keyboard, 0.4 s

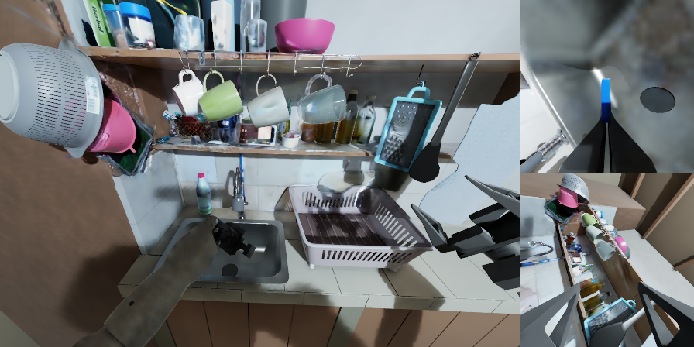R 329 180 276, -69 -51 52, 43 -86 -27, 89. L -71 614 563, 35 83 44, -51 56 -65, 3. Base. Camera 742, 1 44 90, 100 -1 0

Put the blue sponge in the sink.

L> d36 f38 w7 x3
